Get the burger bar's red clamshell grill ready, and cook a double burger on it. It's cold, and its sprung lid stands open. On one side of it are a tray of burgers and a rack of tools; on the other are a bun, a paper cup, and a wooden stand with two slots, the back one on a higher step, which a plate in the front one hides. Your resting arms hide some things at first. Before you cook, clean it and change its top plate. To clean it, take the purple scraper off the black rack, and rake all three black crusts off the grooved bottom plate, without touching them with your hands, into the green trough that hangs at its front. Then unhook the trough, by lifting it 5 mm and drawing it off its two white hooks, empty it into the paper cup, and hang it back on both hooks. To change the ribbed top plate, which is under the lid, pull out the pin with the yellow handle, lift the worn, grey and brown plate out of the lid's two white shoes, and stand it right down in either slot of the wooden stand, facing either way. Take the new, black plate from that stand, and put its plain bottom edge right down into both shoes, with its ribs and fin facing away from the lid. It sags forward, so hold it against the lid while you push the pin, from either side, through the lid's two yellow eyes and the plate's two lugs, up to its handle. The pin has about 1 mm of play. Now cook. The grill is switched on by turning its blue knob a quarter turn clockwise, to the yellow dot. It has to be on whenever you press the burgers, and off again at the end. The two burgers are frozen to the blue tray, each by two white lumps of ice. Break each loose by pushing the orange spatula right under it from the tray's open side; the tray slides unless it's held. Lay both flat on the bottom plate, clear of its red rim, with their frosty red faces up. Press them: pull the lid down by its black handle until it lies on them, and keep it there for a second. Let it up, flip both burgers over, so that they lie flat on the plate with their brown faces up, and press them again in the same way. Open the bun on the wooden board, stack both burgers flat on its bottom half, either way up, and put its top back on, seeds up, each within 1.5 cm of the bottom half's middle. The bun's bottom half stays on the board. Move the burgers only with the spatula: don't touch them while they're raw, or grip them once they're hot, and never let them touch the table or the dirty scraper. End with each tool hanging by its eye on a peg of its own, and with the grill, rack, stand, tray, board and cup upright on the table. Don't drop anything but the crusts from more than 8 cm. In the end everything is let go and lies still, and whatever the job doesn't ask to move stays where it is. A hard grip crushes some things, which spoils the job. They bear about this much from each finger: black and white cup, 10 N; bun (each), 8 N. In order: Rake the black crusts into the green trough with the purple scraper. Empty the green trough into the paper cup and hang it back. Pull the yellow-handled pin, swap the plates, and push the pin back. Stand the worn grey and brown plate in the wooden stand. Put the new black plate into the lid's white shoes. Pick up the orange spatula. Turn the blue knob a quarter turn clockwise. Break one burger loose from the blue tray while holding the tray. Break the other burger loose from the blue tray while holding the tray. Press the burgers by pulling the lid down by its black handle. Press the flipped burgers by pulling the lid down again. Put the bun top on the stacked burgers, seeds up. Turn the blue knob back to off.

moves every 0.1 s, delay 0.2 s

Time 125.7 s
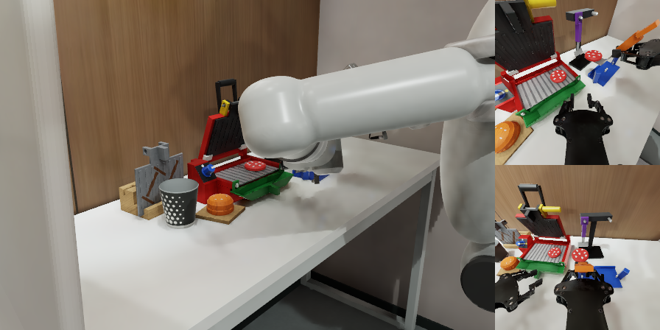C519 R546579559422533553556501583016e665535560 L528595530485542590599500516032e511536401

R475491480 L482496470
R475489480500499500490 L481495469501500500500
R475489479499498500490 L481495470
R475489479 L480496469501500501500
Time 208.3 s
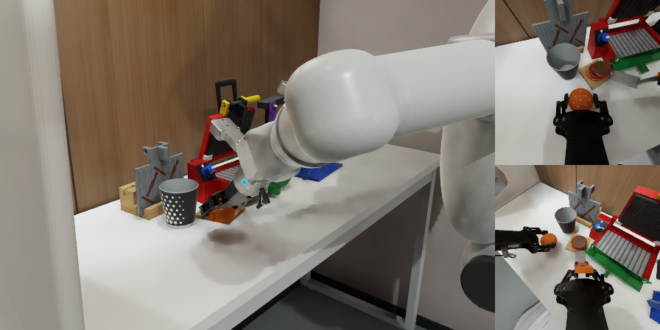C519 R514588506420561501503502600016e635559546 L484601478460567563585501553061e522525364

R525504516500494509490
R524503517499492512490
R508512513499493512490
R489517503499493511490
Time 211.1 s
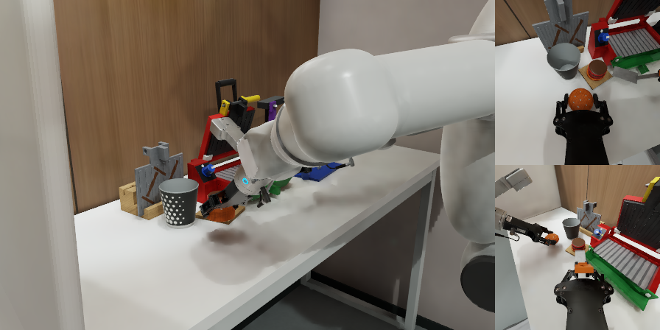C519 R518593515407535485485503599016e654559551 L485601479459567562584501554061e521525364

R521481524499507494490 L511487515500499500500
R521481524499508494490 L511487515
R521482524499508494490 L510487515501499500500
R521481523499507494490 L509489515
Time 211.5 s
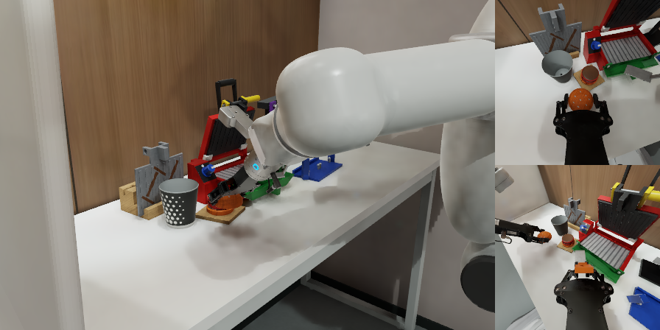C519 R527586524410544495497506600016e662553555 L489596484458567561583501556061e519524367

R520482524500507494490 L509489515500499500500
R518483527500508494490 L506491516500498500500
R517485529499508493490 L504493517
R514487527499507494490 L502495514
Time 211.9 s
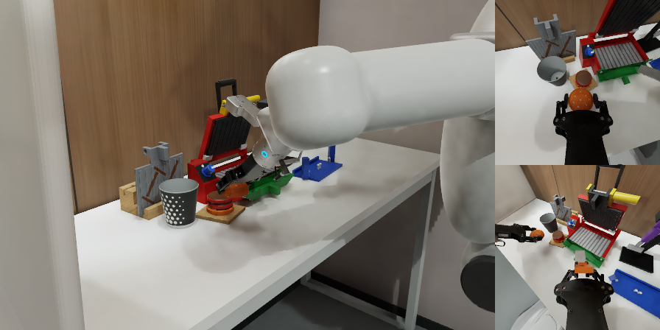C519 R537580534415553504509507599016e668548556 L492592489456567560581501558061e517524372

R509492530500507495490 L498497513501498501500
R507497535500508494490 L495499515
R505499534499508494490 L496502514500499500500
R501501533499507494490 L493504512
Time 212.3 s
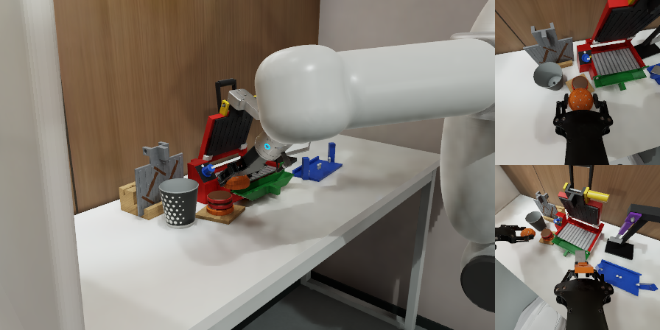C519 R542576545422561511520508598016e671544557 L492590494455566560580501560061e514524378

R498504535499507494490 L491506512500498500500
R497505536499507494490 L490507513
R497505536499507494490 L490508514500498499500
R497505536499507494490 L488509514
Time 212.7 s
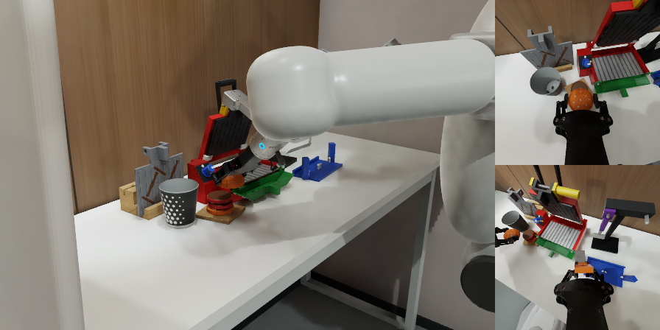C519 R543578559429568518530507595016e668542558 L489592499453566559579501562061e513525383

R497506536499507493490 L489509514500499500500
R498507536499507493490 L491509510
R497506536499507494490 L495509508500499500500
R498507536499507494490 L495510506
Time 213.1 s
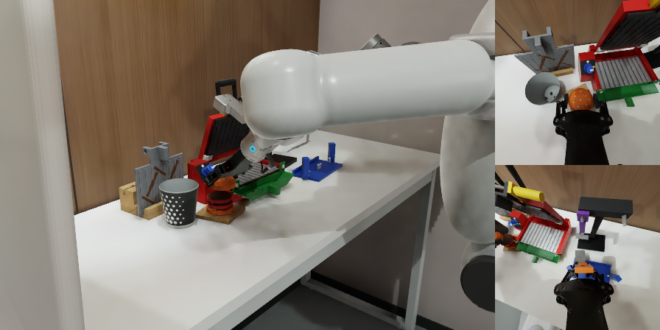C519 R543580574438575523540505591016e662541559 L484595504452567557577501563061e511527389

R497506533499506494490e481487502 L498510504
R497505528499505494490e483485503 L500508501
R497503524500504495490 L501506500
R497503519500504497490 L501505501
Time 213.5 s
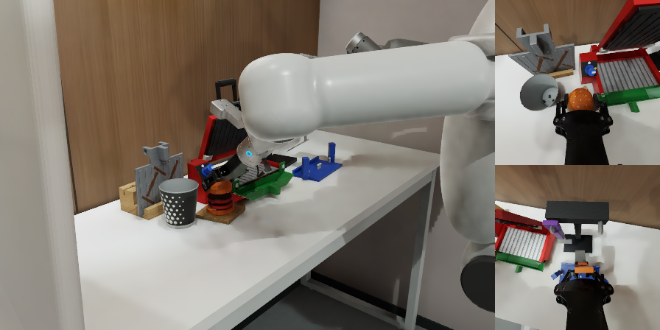C519 R543583588448581527549503587016e655538560 L482598506452567557577501564061e511528392

R499502512500503498490 L501504501
R496501508e493489501 L501503501
R493501507e491487501 L501502501
R493499508 L501502501
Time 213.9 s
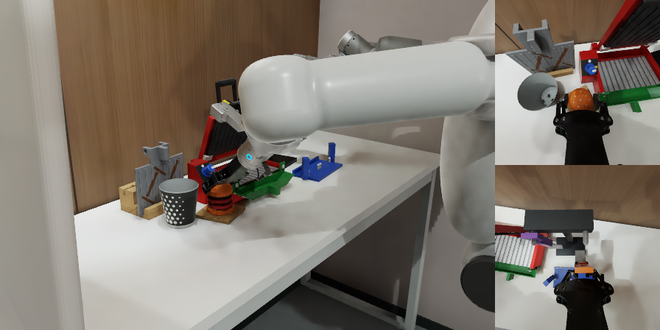C519 R542584595452583528553501585016e651536560 L482600506452567557577501564061e511528393

R494500507 L501503501
R495501505 L501503501
R495501505500501499490 L501502500
R494501505e491489500
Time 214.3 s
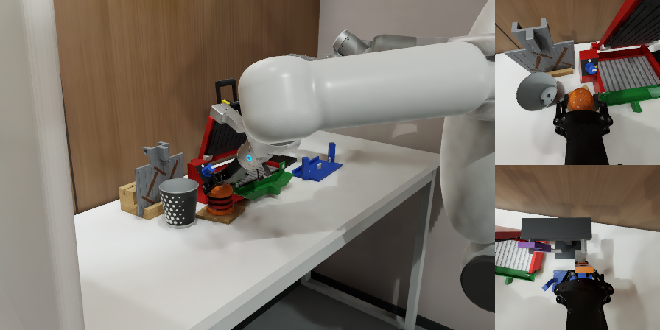C519 R539584597452583529553501585016e648532560 L482600506452567557577501564061e511529393

R496500503e494489500
R500499503
hold
hold
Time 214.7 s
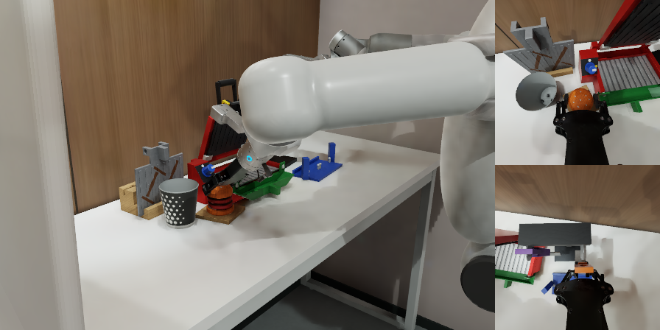C519 R538585598453584529553501585016e645530560 L483600506452567557577501564061e511529393

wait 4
R497499502
R494499503499500499490
R494499503
R494500503
R494500503
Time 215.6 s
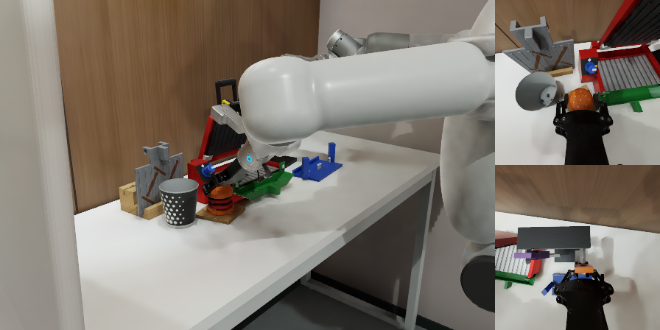C519 R536585599454584528554501584016e643529560 L483601506452567557577501564061e511529393

R494500503e493489499
R494500503e493488499
R494499505
R494500503
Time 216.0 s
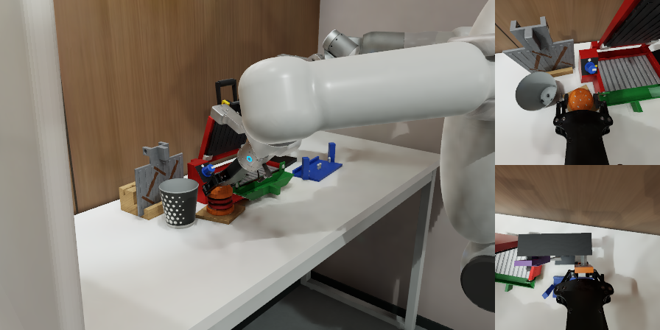C519 R534585601454584528553502584016e640527559 L483601506452567557577501564061e511529393

R497501502
R499502501
R500503500
R500504499e500494500
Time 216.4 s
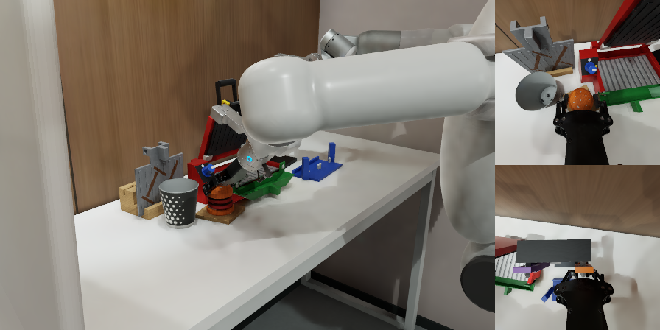C519 R532585602454584528554501584016e638526559 L483601506452567557577501564061e511529393

R500504499e500493500
R500500500500500500490
hold
hold
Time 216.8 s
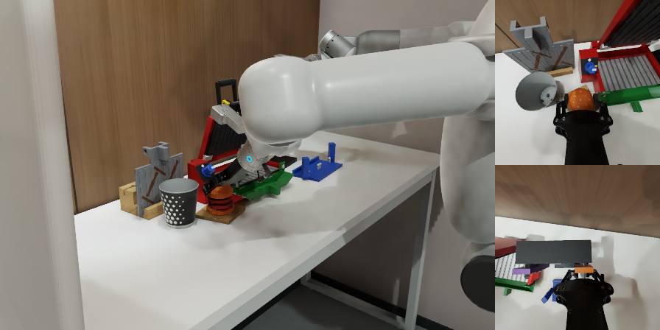C519 R532585602453584528554502584016e638524559 L483601506452567557577501564061e511529393

hold
R500500500500500500521 L500500500500500500510
R500500500500500500521 L500500500500500500510
R500501500500500500518 L500501500500500500507
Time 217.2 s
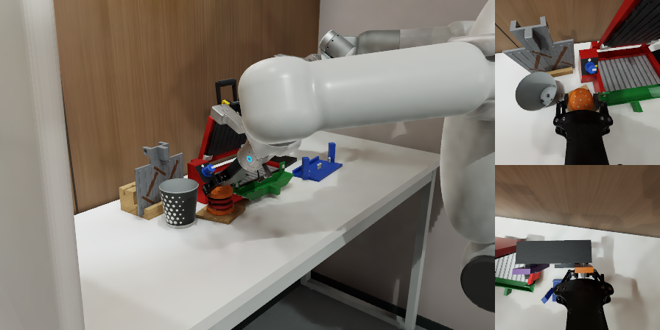C519 R532585602453584528554502584017e638524559 L483601506452567557577501564062e511529393

hold
hold
hold
hold
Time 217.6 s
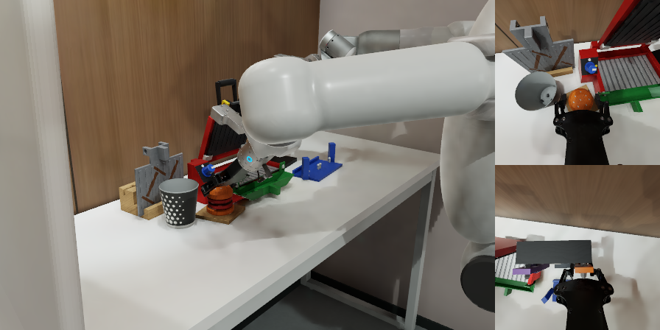C519 R532585602453584528554502584036e638524559 L483601506452567557577500564069e511529393

R506491497
R511481494
R512474493 L507490492
R511474492 L515479483
R507484496 L517473480
R501493499e503490501 L516473481
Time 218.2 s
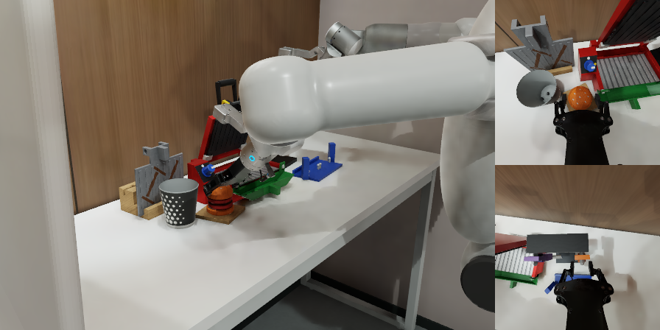C519 R536579600454584528554502584036e643522560 L485599504452567557577501564069e511528391

Re500490500 L510478489497503504500
R500498501 L504482497494506507500
L499486506492509509500
L497489512490511511500
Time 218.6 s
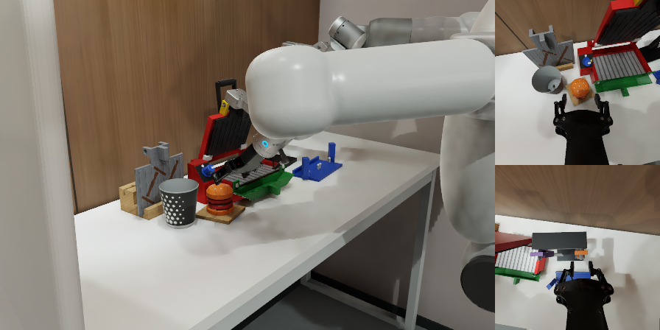C519 R537576599453584528554502584036e645519560 L490590498452567556579505562069e512524384

L495491514490512512500
L495491513490512511500
L494493512490511511500
Re500491500 L493493513490511512500
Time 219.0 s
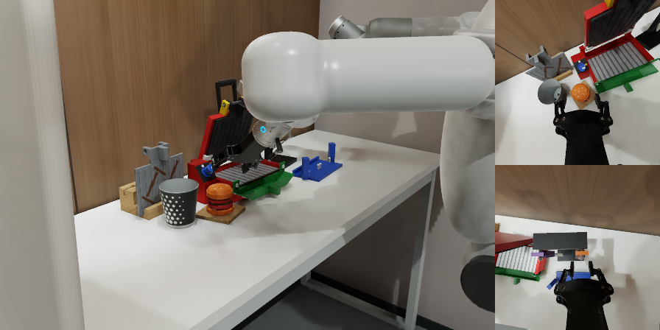C519 R537576599453584528554502584036e645519560 L489586502450567554585526546070e511521389

Re500490499 L494496513490511511500
L494497513490511511500
L494500513490511511500
L494501513490511511500
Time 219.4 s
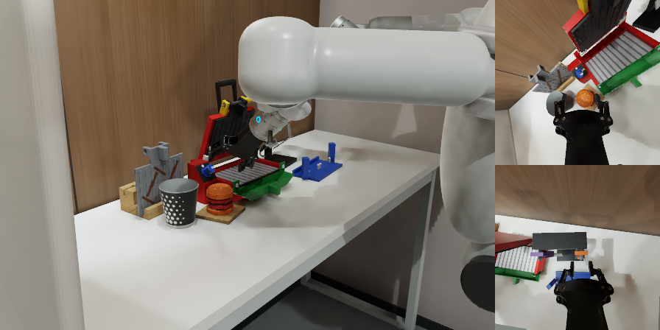C519 R537576599453584528554501584036e645517560 L487585507448567553585546526070e510517396

L493503513489511512500
L493504513489511512500
L494505512490510510500
L494504510492508509500
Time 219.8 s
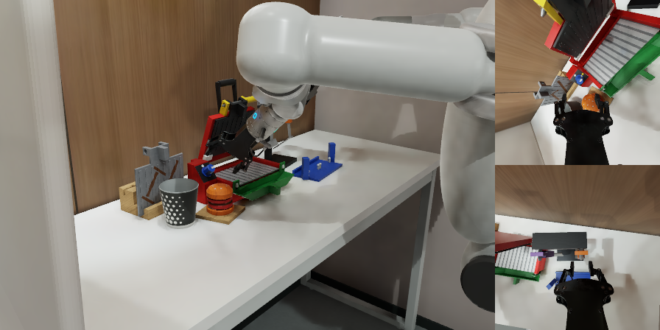C519 R537576599453584528554502584036e645517560 L485586513446566552579562504070e510514404

Re500493499 L495503508494507507500
Re500492499 L497502504496504504500
L496501504497503504500
L497501505496504505500
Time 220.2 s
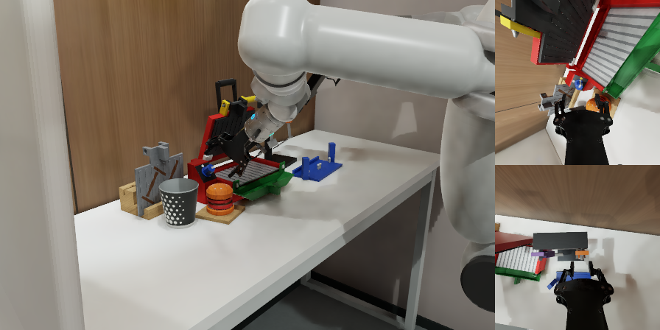C519 R537576599453584528554502584036e645515560 L483588517444565551571570488070e511511411

L497502506496504505500
L496502506496505505500
L497502504496504504500
L498499502498502502500
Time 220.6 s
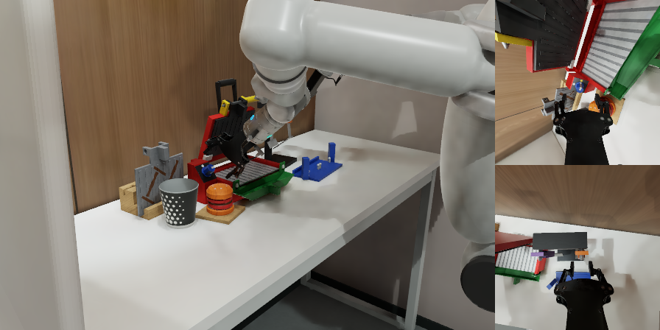C519 R537576599453584528554502584036e645515560 L482590519443564551565573480070e511510414

L499498501
L498498500
hold
hold
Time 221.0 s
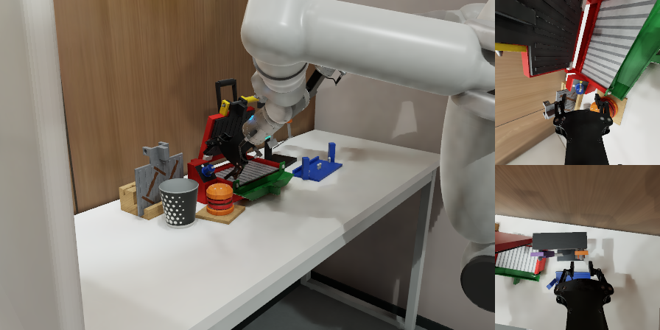C519 R537576599453584528554502584036e645514560 L482590519443565551563574476070e512509416

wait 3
L495505504500499500495
L492508507500499500495
L494511508500500500495
L497507504500500500495
L498507503500500500495
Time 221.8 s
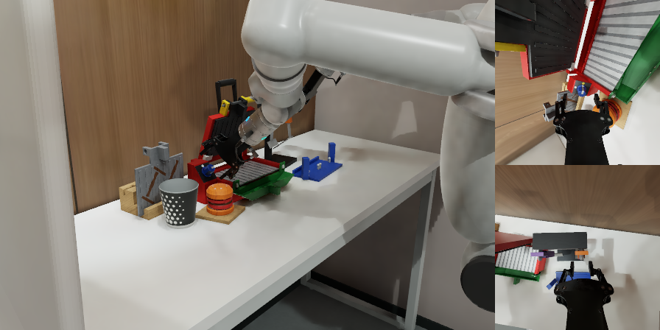C519 R537576599453584528554502584036e645514560 L479591521442564551563575477065e512510418

L498506504500501500495
L497507504499501500495
L497507504499500500495
L498507504500500500495
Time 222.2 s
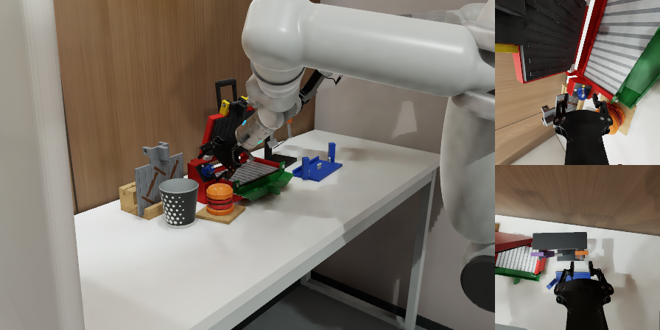C519 R537576599453584528554502584036e645514560 L478593523442564551562575477059e512511420

L498506504500500499495
L499504502500500500495
L501502501500500500495
L502502500500500500495
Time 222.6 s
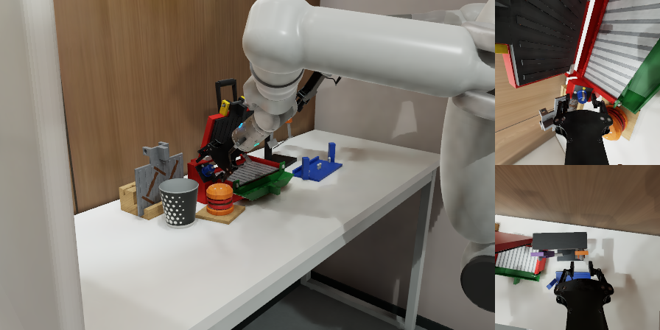C519 R537576599453584528554502584036e645514560 L476595524442564551562575477052e512512421

L502501500499500500495
L502502500499501499495
L503501501500501499495
L500499500500500500495
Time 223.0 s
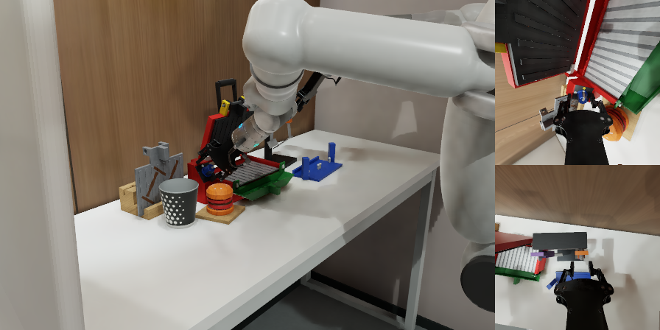C519 R537576599453584528554502584036e645514560 L476596524442564551562575477046e512512422

L500500500500500500495
hold
hold
hold
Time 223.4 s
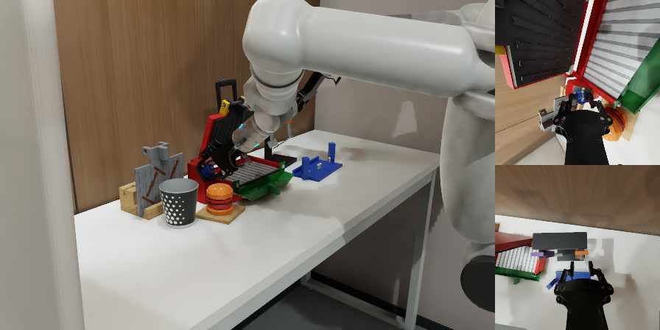C519 R537576599453584528554502584036e645514560 L476596524442564551562575477039e512512422

hold
L500500500500500500462
L500500500500500500462
L500500500500500500475
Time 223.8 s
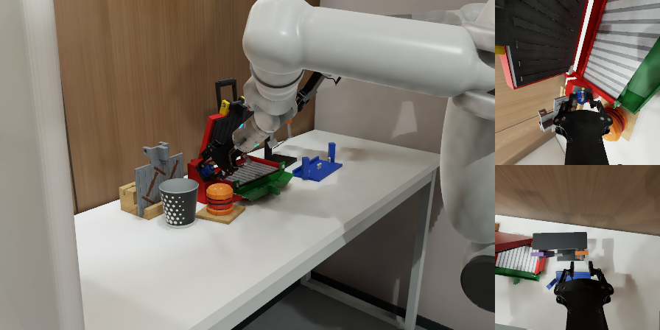C519 R537576599453584528554502584036e645514560 L476596524442564551562575477032e512512422

L499499500500500501480
L499499500500500501480
L499499501500500501480
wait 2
L500499500511488491490
L500499500522476482490
L500500501526473478490
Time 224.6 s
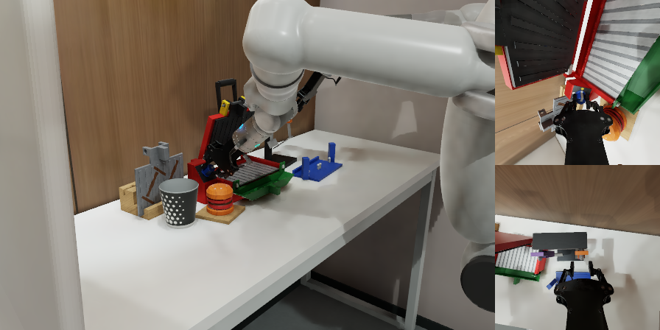C519 R537576599453584528554502584036e645514560 L477596524442564551565574481021e512514421

L500500501526473478490
L500500501526472478490
L500500501526472478490
L499499501526473478490
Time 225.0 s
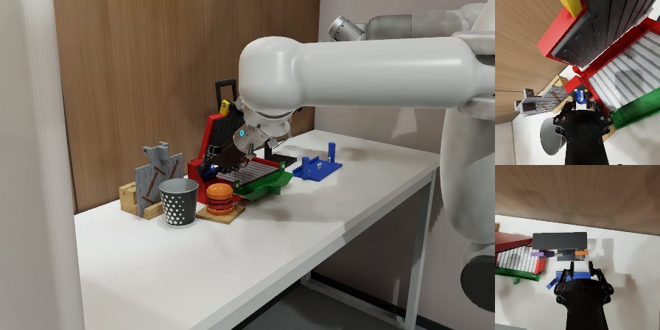C519 R537576599453584528554502584036e645514560 L476596524442564550581548533021e511526415

L500499501526473478490
L500499501526473478490
L500499501526473478490
L499499501515484488490
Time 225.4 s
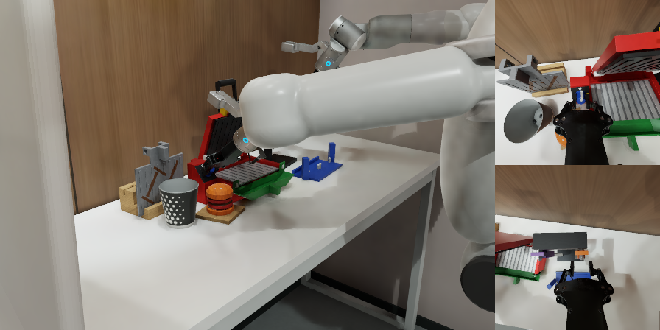C519 R537576599453584528554502584036e645514560 L476596524442564550567502574021e512536412

L499499500504496497490
hold
hold
hold
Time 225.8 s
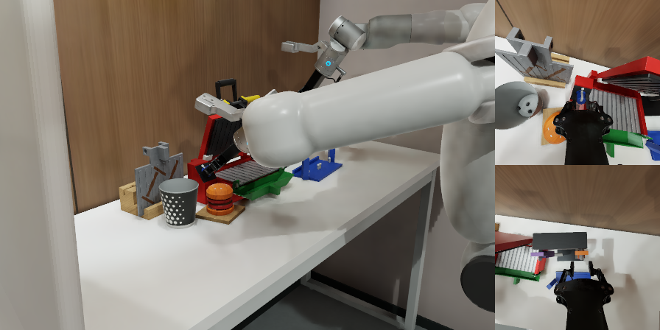C519 R537576599453584528554502584036e645514560 L476596524442564551551479584021e513541411

hold
L499499500500500500521
L500499500500500500521
L500499500500500500518
L501501500500500500505
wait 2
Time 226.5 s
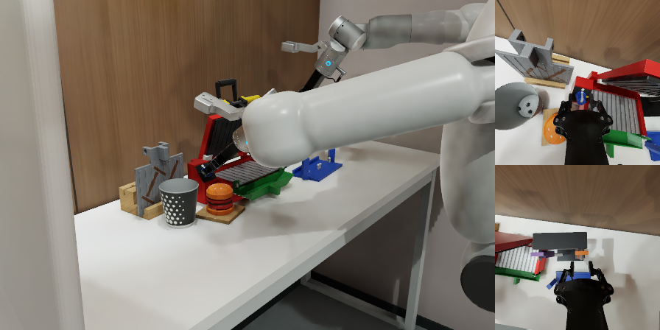C519 R537576599453584528554502584036e645514560 L476595524442564551550479584041e513541410

hold
L510491493
L518482486
L521475483
L521474483
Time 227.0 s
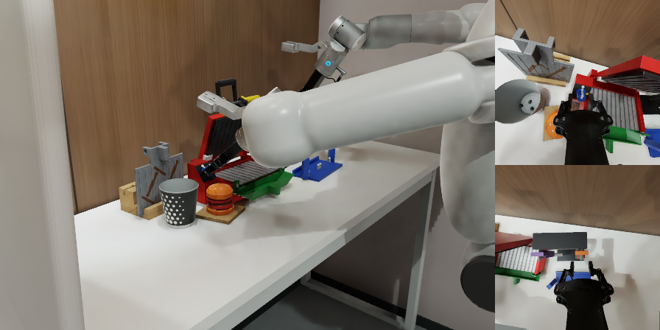C519 R537576599453584528554502584036e645514560 L478594522442564550550480584042e512541409

L512484491
L503494498
hold
hold
